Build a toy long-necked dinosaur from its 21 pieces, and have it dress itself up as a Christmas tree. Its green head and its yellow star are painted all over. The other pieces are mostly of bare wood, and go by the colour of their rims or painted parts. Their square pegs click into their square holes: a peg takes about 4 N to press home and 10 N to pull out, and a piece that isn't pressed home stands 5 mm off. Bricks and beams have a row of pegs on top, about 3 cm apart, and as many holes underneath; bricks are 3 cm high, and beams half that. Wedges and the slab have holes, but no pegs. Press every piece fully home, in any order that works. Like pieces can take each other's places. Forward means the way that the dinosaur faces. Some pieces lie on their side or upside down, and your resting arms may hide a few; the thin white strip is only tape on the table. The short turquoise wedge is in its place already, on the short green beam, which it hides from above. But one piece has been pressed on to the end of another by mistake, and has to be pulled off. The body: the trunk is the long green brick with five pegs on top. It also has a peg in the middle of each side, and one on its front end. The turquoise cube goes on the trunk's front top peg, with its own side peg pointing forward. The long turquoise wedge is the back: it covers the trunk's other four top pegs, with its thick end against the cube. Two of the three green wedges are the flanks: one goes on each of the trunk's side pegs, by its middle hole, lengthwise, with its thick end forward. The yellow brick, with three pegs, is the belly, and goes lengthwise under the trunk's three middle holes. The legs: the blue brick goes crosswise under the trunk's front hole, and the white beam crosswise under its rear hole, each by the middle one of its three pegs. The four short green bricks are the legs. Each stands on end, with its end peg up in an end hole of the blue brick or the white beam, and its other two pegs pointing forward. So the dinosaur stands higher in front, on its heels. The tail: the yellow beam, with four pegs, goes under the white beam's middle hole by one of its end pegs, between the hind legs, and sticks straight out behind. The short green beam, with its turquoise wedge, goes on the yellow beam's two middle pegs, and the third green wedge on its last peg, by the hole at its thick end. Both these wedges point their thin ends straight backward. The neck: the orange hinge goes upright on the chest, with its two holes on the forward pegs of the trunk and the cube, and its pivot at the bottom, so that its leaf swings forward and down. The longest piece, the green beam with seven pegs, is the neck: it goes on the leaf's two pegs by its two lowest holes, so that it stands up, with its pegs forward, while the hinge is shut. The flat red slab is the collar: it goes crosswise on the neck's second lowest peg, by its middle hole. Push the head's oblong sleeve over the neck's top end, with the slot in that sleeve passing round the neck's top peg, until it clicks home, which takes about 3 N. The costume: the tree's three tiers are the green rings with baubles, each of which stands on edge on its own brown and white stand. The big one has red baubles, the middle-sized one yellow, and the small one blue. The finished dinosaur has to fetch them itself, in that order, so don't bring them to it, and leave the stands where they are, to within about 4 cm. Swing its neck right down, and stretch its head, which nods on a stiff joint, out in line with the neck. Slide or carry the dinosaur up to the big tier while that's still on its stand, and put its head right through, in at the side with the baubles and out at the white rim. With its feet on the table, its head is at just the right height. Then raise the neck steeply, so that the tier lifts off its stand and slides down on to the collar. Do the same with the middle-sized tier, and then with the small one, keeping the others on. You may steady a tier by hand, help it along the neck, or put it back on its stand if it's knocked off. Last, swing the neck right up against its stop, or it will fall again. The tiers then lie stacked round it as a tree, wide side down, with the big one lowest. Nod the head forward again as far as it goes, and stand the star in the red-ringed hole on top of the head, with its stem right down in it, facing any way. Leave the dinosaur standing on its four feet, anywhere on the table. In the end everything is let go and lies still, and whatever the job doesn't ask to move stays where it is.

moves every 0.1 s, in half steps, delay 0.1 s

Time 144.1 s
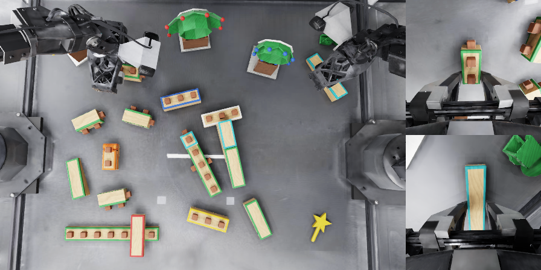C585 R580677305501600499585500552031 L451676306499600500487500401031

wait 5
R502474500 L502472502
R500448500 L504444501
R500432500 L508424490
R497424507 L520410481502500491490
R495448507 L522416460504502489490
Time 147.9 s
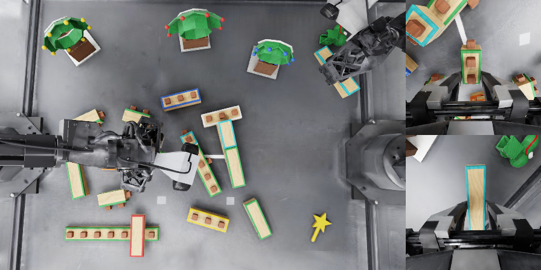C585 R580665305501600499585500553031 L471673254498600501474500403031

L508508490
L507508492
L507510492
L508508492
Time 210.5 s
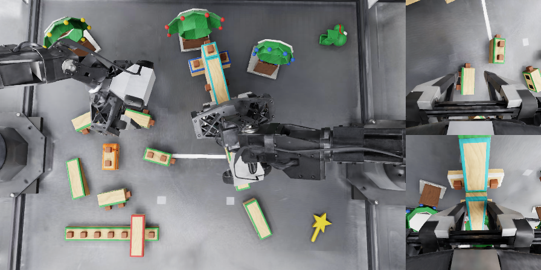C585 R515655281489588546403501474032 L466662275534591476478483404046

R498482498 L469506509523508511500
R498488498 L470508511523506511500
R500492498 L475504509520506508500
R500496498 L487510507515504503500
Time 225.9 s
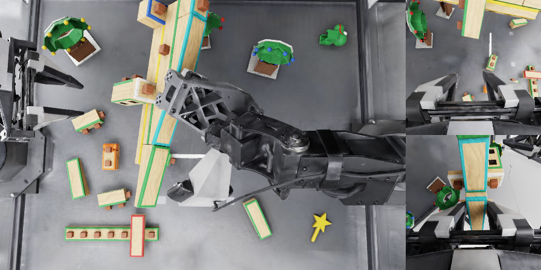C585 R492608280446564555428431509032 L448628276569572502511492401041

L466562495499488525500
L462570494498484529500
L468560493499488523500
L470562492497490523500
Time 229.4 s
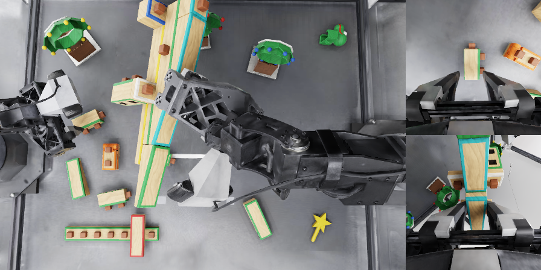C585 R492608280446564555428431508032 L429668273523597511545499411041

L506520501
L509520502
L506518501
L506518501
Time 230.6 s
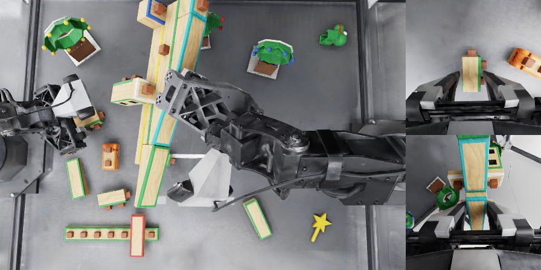C585 R492608280446564555428431508032 L432676274523597511544500410041

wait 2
L500500498500500500460
L500500498498500500460
L502498500500500500469
L502498502500500500469
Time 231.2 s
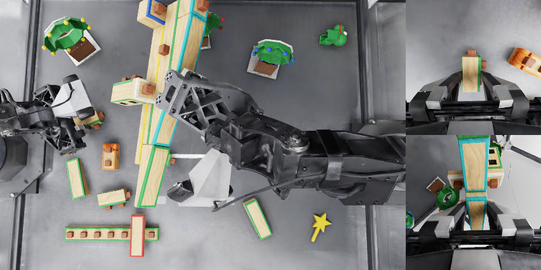C585 R492608280446564555428431508032 L431676274522597511544500410032

L500500500500500500469
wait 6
R506510490490510492490
R514518481480520484490
R517520474473526479490
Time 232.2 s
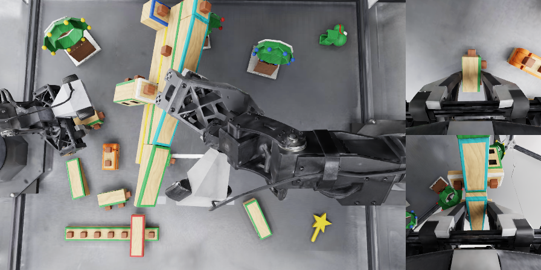C585 R493609279450567555426434513032 L431676274522597511544500410032

R516518468471526480490
R514518472471526482490
R513518477469526482490
R513518485468528484490
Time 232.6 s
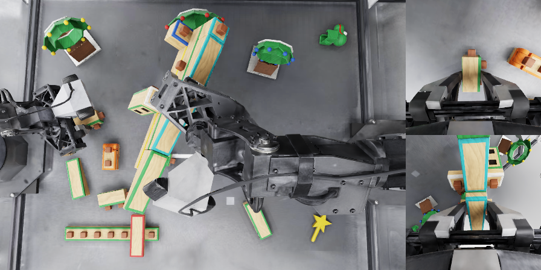C585 R496614274471583548422450538032 L431676274522597511544500410032

R511520494468528484490
R511520506468530484490
R512518508466530487490
R511518506465530489490
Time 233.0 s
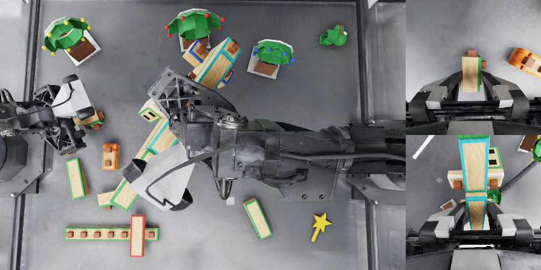C585 R497618273485592536425465557032 L431676274522597511544500410032

R511518504465530491490
R509518502463528492490
R509518502463528492490
R509516502464528496490
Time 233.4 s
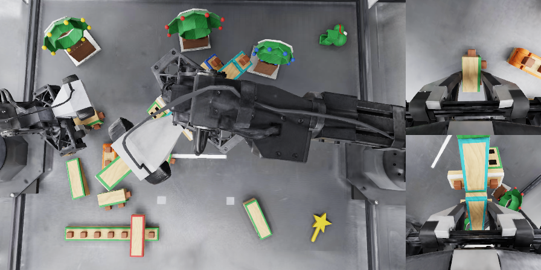C585 R499623275498599516438486577032 L431676274522597511544500410032

R509518502462528496490
R508516500461526498490
R506516501461526498490
R503516512461528500490 L500470502
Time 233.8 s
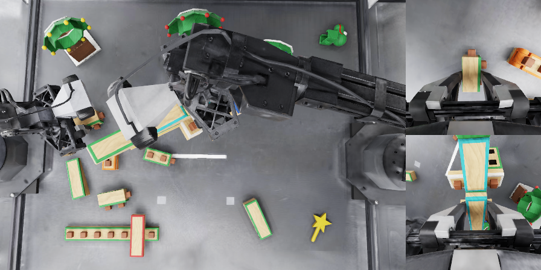C585 R500627276501600498451502587032 L431676274522597511544500410032

R502518518462528502490 L500442502
R496518536460526505490 L506436501506496501490
R492518547458524505490 L508448498511494504490
R495510532470514504490 L518462496517492504490
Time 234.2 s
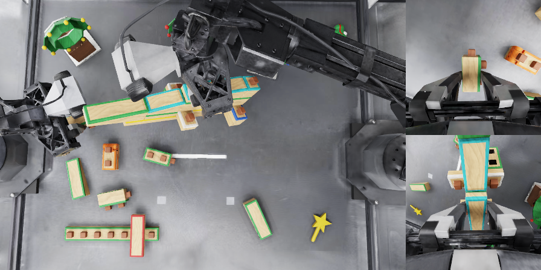C585 R499632282498596474468525592032 L430668273520597514547503412032

R498494511483506506490 L524470497523492503490
R496486491491500506490 L534474497530492496490
R494484481495496505490 L542476495530492489490
R496486482495496503490 L544478495533492491490
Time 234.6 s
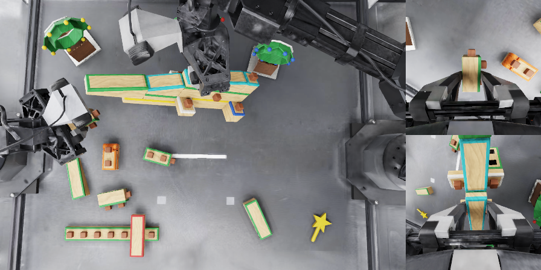C585 R499633286496595469472529592032 L434664272519594529555515418032

R496486482495496503490 L544482495536490494490
R497488488 L545484492540486497490
R499492494 L547484492542484497490
R500494498 L549482489544484496490
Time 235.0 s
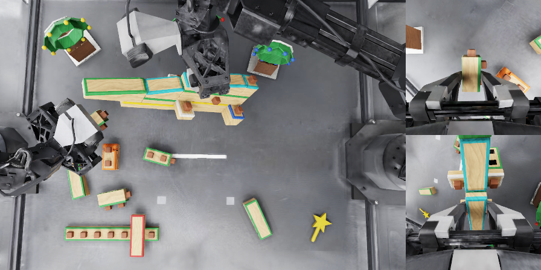C585 R499632284496594467471531591032 L440663270517586548562528427032

R500494500 L547480492546482496490
R500496500 L547480490546482496490
L547480490544480496490
L545480490544480495490
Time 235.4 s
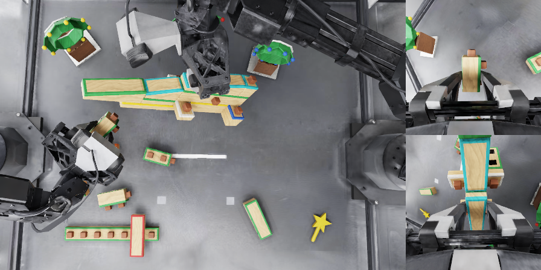C585 R499632284496594466471531590032 L448661268510568572571546447032

L545480488544480495490
L545478488544480495490
L545476488544478495490
L548474487544478495490
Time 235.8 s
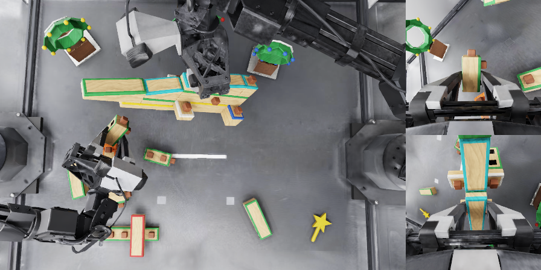C585 R499632284496594466471531590032 L456660266500548588577556470032

L551472489543478493490
L558470485543480493490
L564468482545480492490
L571466487535484492490
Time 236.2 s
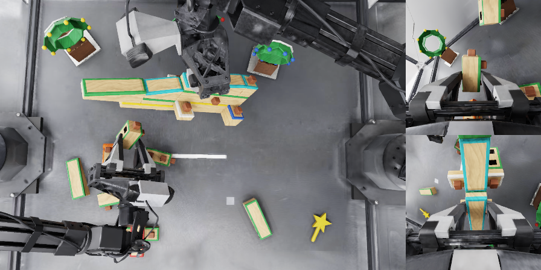C585 R499632284496594466471531590032 L464658263491527596580559491032

L578462491523486493490
L579462497515490493490
L556468502511492494490
L545464509507496494490
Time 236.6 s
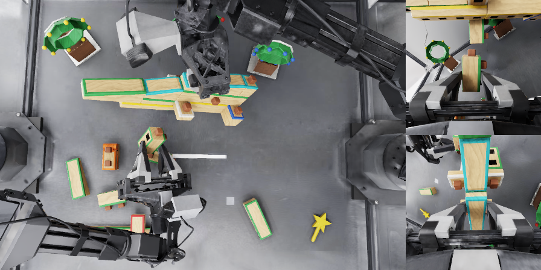C585 R499632284496594466471531590032 L477655261485514598581558505032

L539458512505498495490
L538458514503498493490
L530462514503496493490
L522462516503496493490
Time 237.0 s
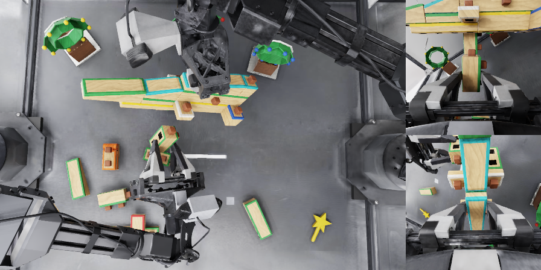C585 R499632284496594466471531590032 L483652262484513598581558505032

L516462517503498495490
L514462515501498494490
L512464516501498494490
L512460516502498491490
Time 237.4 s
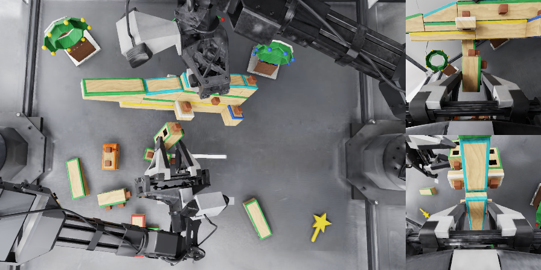C585 R499632284496594466471531590032 L485650263484512598580559506032

L512460516500498492490
L511460514500498492490
L509462512500498492490
L506464509500498492490
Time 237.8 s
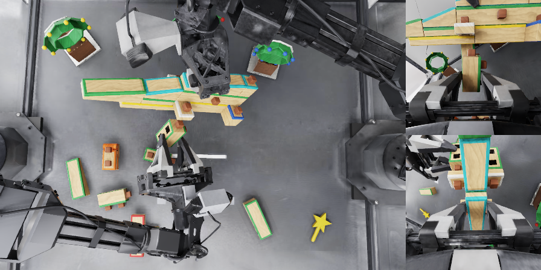C585 R499632284496594466471531590032 L486649265484512598580560506032

L504466507502498491490
L504466507500498492490
L505466505500498490490
L504466507500498490490
L501470506500498492490
